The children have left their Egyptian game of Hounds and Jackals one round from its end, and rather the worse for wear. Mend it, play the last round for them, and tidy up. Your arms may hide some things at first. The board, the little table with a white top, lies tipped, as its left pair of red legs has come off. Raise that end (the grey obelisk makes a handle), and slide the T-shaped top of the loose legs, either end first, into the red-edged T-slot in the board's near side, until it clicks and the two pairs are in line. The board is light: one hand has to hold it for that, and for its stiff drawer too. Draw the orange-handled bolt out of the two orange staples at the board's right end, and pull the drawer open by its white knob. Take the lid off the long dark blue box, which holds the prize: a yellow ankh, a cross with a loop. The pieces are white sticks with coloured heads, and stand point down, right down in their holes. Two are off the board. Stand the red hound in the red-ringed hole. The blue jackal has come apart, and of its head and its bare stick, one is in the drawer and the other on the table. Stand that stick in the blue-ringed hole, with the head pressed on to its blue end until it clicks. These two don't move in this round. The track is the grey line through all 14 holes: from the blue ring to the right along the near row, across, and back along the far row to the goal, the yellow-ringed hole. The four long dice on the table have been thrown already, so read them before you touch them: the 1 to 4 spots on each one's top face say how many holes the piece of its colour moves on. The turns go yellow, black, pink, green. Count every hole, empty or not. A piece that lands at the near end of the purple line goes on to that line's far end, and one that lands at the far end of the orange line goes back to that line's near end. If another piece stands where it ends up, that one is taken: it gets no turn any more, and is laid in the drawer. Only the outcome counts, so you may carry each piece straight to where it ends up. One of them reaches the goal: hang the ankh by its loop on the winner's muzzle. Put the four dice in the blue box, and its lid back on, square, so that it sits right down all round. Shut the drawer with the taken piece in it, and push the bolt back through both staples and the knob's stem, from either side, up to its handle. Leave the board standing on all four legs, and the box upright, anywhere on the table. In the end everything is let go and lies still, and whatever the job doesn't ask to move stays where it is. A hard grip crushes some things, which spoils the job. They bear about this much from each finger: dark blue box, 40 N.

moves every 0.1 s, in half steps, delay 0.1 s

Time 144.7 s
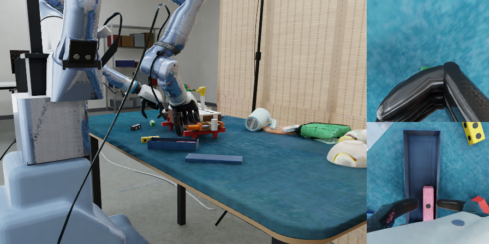C510 R498549501484599502513500599025e509450457 L464553602500600499598500522044e392455594

R433480541501474506506
R403506550499464509508
R394512556498462511507
R392514559498460511508
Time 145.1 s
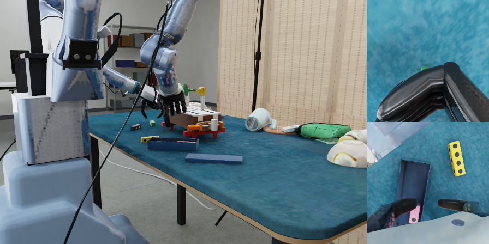C510 R485545508481598499495500600030e507445464 L464553602500600499598500522044e392455594

R393514561500460510506
R426530541500472507506e479524531
R458544522499486504500
R484534506
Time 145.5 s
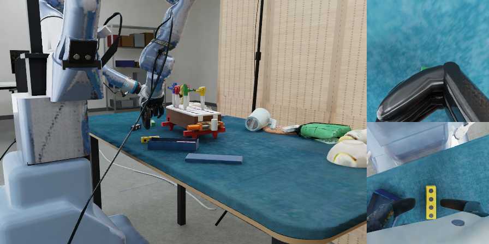C510 R468550518476597494473499596035e502447473 L464553602500600499598500522044e392455594

R491516503
R496504502
hold
hold
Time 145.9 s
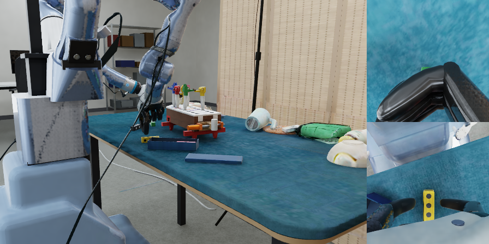C510 R467553519476597493472500596035e501451474 L464553602500600499598500522044e392455594

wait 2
R497512498
R497524498
R497532498
R495532497
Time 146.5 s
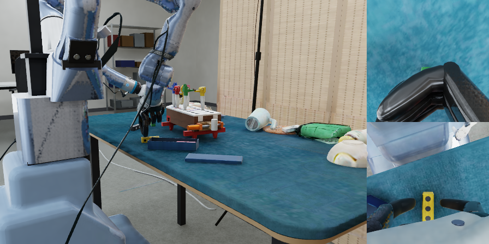C510 R466556519475597494472499596035e501453473 L464553602500600499598500522044e392455594

R498520496
R499508497
R501502498498498499462
R501502498498498499462
